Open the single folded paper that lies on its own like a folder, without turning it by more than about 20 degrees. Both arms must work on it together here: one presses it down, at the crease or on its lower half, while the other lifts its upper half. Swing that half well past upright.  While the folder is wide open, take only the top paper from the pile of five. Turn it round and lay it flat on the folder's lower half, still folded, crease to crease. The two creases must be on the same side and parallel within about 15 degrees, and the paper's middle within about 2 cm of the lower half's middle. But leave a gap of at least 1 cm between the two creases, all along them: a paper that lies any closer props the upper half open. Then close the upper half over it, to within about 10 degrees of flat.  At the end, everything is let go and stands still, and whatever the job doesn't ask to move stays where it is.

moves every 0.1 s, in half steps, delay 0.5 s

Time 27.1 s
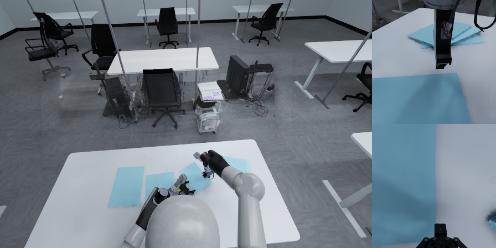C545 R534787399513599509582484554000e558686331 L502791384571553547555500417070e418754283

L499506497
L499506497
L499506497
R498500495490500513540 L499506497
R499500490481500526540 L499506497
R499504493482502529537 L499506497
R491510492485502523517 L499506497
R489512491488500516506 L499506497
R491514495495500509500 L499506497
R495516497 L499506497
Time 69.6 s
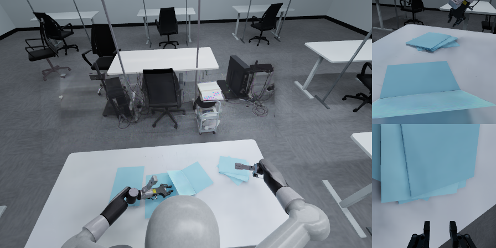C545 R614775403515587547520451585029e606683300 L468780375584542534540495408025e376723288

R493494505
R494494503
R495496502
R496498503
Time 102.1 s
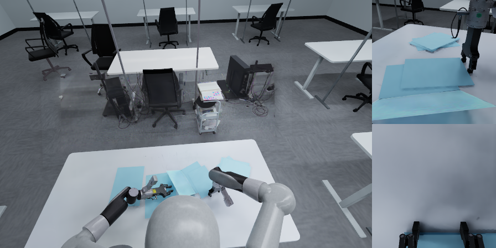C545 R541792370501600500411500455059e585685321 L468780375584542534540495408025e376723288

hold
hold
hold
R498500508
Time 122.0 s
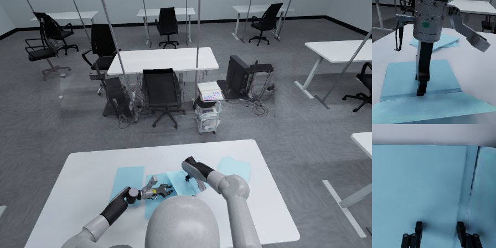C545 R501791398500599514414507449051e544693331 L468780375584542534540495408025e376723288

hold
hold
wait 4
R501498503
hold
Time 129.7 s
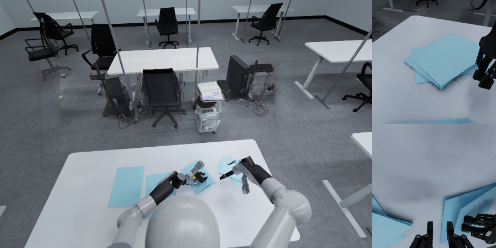C545 R554776390453588511420463452020e596683313 L528785400571557541550500414025e426734317

R502496501
hold
hold
L498488499
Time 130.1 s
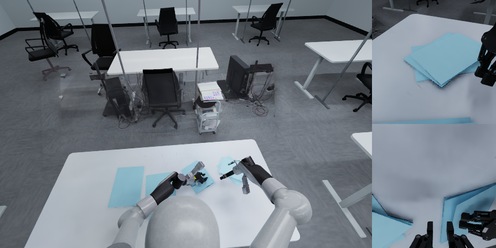C545 R555776390453588511420463452020e596683312 L528787400571557541550500414025e427734317

L498474499
L482450492
L462434486
L439436473
L426444463
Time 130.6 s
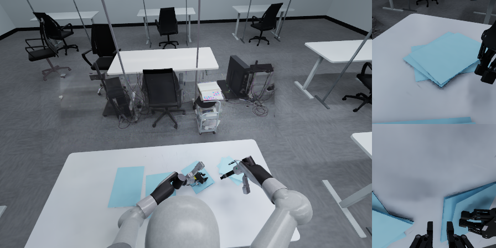C545 R555775390453587511420463452020e596683312 L528787399571557541550500413025e426734317

L426462463
L437476469
L450486474
L460490482
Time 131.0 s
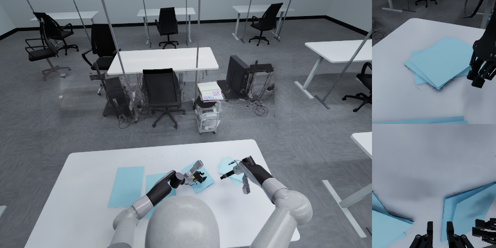C545 R555775390453587511420463452020e596683312 L524777396571557541550500413025e419733316

L467494486
L473496487
L477496487
L482496492
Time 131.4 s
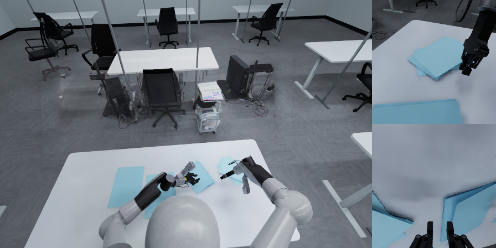C545 R555775390453587511420463452020e596683312 L513770390571557541550500413025e406733311

L483498493
L485496494
L485496494
L485496494
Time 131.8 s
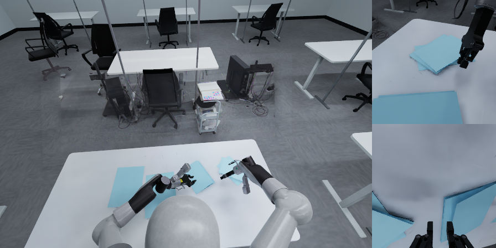C545 R555775390453587511420463452020e596683312 L506769386571557541550500413025e400733307

L490498494e495506488
L495498497e499506493
hold
L502496501
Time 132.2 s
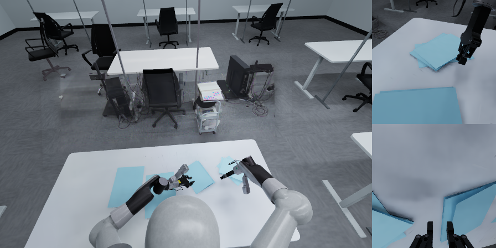C545 R555775390453587511420463452020e596683312 L503769385571557541550500413025e397732305

L500496500
L499496502
hold
hold
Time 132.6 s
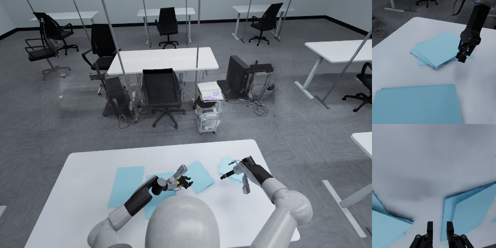C545 R555775390453587511420463452020e596683312 L501769384571557541550500413025e396733304

hold
hold
hold
hold
hold
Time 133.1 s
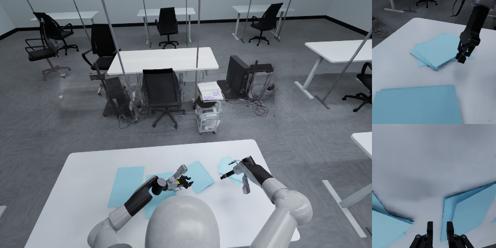C545 R555775390453587511420463452020e596683312 L501768384571557541550500413025e396733304

hold
hold
hold
hold
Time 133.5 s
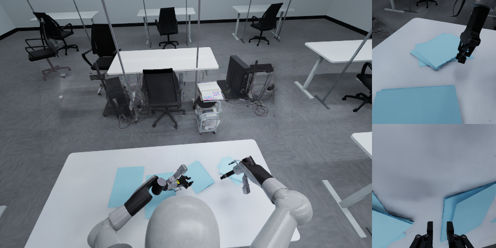C545 R555775390453587511420463452020e596683312 L501768384571557541550500413025e396733304

hold
hold
hold
hold
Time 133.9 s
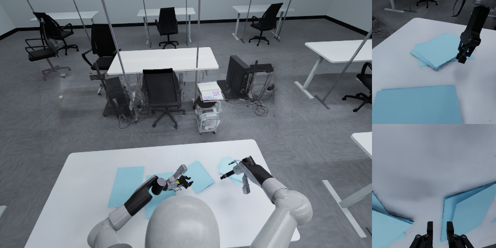C545 R555775390453587511420463452020e596683312 L501768384571557541550500414025e396733304

done
